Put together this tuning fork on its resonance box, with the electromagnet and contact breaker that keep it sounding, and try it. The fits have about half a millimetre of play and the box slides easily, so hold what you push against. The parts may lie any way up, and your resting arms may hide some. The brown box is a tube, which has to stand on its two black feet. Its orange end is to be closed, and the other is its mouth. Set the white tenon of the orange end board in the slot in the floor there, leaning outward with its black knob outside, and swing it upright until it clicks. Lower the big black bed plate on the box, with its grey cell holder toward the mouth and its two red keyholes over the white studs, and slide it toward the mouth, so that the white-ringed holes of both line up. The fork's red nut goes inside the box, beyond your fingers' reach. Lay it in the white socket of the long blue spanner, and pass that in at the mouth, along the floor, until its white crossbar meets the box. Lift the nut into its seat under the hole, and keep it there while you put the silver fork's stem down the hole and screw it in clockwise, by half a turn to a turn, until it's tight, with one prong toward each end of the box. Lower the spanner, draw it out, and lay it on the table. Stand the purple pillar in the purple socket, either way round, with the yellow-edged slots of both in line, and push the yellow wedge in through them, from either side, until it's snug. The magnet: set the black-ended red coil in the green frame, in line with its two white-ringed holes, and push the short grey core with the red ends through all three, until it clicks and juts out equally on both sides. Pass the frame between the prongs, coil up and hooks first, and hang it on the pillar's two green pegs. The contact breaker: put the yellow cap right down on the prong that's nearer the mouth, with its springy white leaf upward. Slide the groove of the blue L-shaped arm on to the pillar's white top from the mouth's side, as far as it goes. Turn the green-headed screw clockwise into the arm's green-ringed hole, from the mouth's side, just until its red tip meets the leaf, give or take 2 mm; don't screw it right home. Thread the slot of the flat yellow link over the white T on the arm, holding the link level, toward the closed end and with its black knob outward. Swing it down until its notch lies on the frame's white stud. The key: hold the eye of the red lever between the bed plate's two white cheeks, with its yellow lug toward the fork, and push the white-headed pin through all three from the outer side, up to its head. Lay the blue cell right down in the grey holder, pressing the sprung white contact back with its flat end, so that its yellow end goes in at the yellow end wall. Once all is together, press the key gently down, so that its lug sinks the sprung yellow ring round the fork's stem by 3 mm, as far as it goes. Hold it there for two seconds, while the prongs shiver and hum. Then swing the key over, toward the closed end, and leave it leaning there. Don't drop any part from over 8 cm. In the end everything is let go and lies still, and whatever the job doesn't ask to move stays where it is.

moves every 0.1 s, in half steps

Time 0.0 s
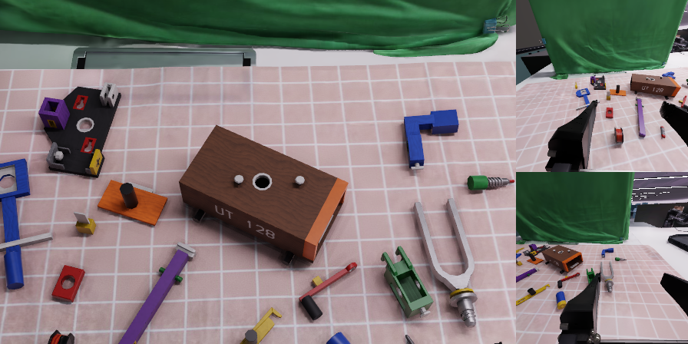C560 R574674296494522597600501506100 L435672299516516597598507483099

R486494507489492493460 L493482519490494501500
R473486516477482486460 L485462537482490503500
R460478527470474480460 L482450561480488505500
R454472533472472480460 L483446575484488505500
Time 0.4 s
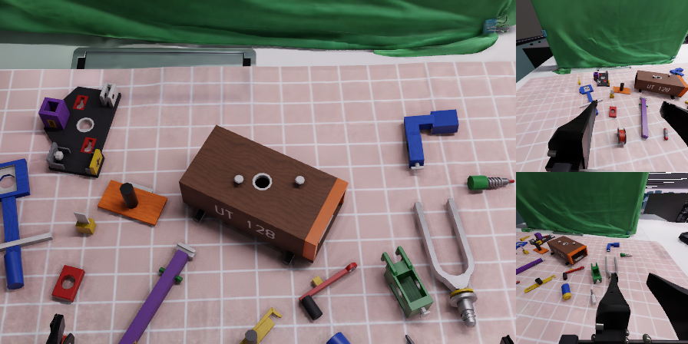C560 R569673299486535593599497516044 L433669305510529595599507487099

R468478526481478485473 L488460561490492505500
R468484528483478485490 L493470565492492503500
R466488533483476485500 L495478575490494503500
R466488533483476485500 L495480575490494503500
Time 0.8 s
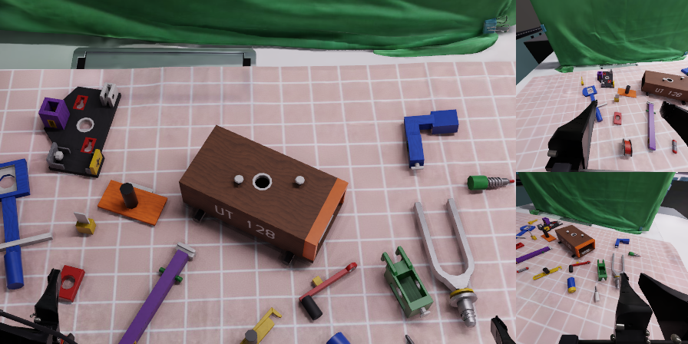C560 R564672303479546586595490528026 L432666316506537593599509490099

R462490535485474489500 L498486578492494505500
R459494539483472489500 L498494584492496503500
R457496541483472491500 L500498586492496503500
R455500543485472491500 L502506588492498503500
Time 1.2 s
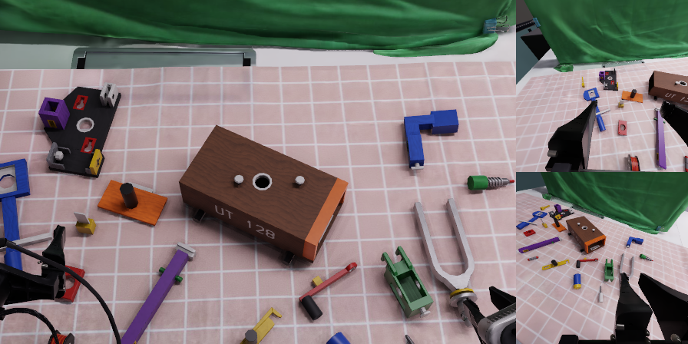C560 R557672309470557577589488544026 L432666328504545589599510490099

R453506544485474491500 L502514588492500501500
R453510544485474491500 L504518586492500501500
R449516544485472491500 L504526584492502499500
R445522544485470493500 L502534582490502497500
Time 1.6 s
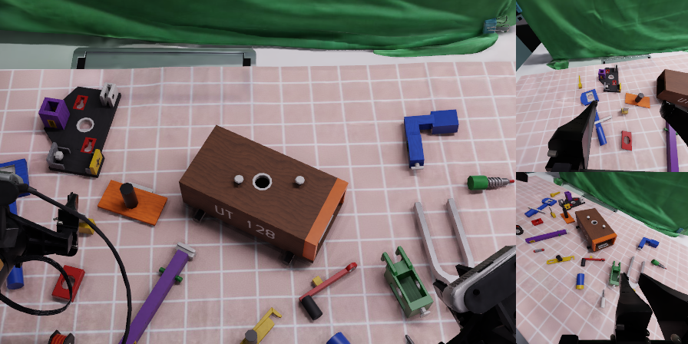C560 R550675315464565567581488557026 L432673342504553585599510489099

R445524542485472493500 L502536578492504497500
R443530542486470495500 L501544574492502499500
R460520529490480497500 L500526550496506496500
R456524529492478497500 L500530548494506494500
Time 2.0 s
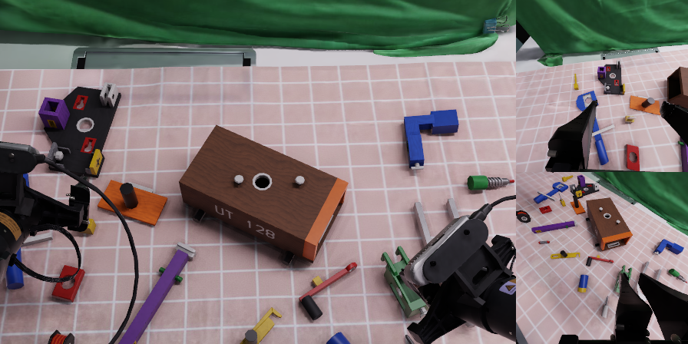C560 R543682321458572555572490568026 L432681351504559581599510488099

R452528532490476499500 L500534554491508493500
R442542536488472497500 L500550558487508491500
R439548537488470499500 L500558556485508491500
R438548533490470499500 L502560550485508491500
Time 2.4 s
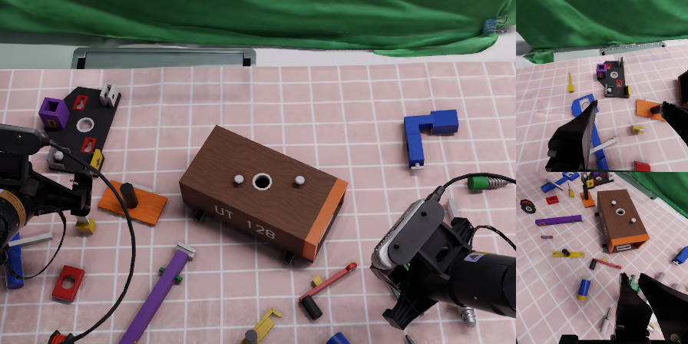C560 R536689326453577544562494578026 L431690360507564577599507485099

R454534525492478501500 L503544536489504493500
R459530519494482502500 L504536528494504494500
R463526517494484502500 L502532524494502494500
R465526515496484502500 L502532524496502496500
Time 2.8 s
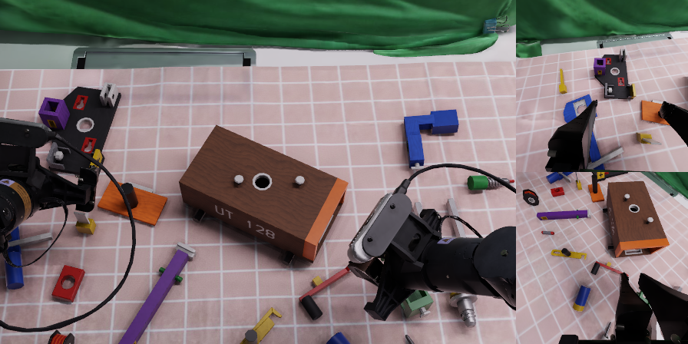C560 R530696329450579536555496584026 L431697364510568573598504483099

R469520512496486502500 L502526522496500494500
R473516512498488502500 L501522518
R477512510498492504500 L501516516498502496500
R479510510498492504500 L501512514
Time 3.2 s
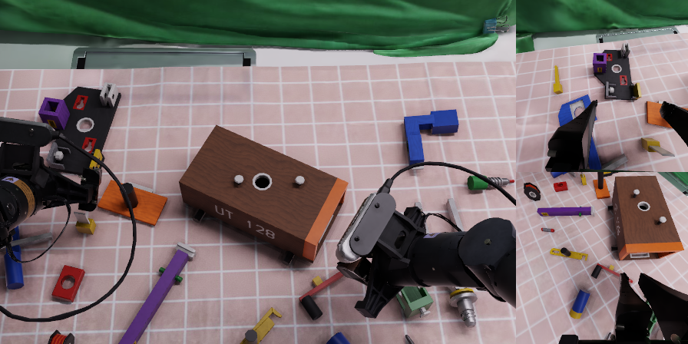C560 R527699330449579532550498586026 L430701366511569571598503482099

R479508510498492504500 L501512514
R479508510498492502500 L501512514498500496500
R478508508498492502500 L501512514
R482504505498494502500 L501506512
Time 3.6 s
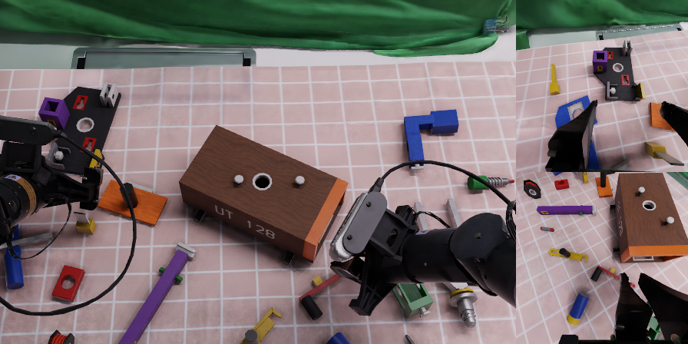C560 R526701331448580530548498588026 L430704367512571570598502481099

R486500505498494502500 L503502508
R488498505 L502498506
R490496503 L502498506
R492498503 L502498506
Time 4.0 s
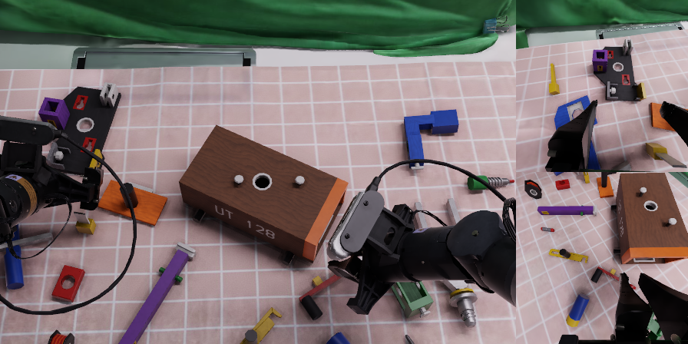C560 R525702332447580529547499588026 L430704367512571570598502481099

R492498503 L502496506
R494498500 L502498506
R496498500
hold
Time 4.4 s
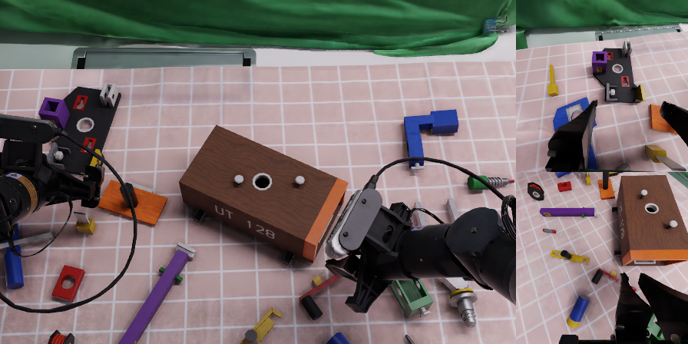C560 R524701332446579528547500589026 L431704368513570570598501481099

hold
hold
hold
R491514509502502502500 L503508516
R481524517 L506516528502502500500
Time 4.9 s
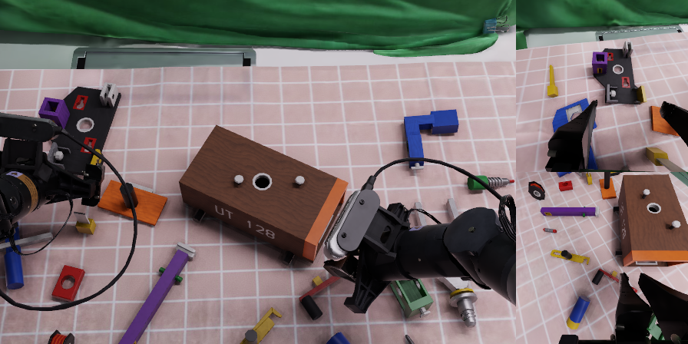C560 R523703332446579527545500589026 L431705369513570570598501482099

R480526524 L510520533
R487516521 L510514523
R491512519504504500500 L509510517
R491512517 L511510513
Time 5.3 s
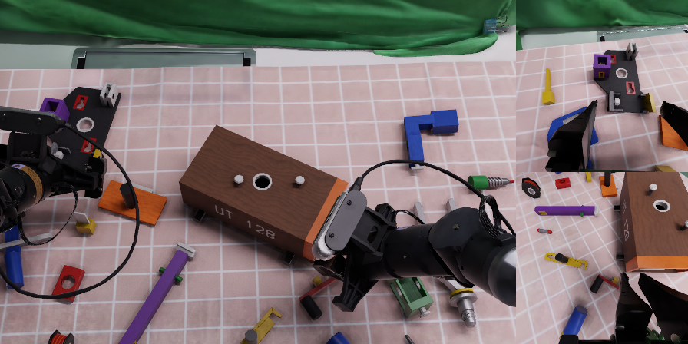C560 R520706334445579527545500589026 L430707374512570571598501482099

R491512515 L511512513
R491512515 L509514513
R493510515 L509512511
R493510515 L509510511
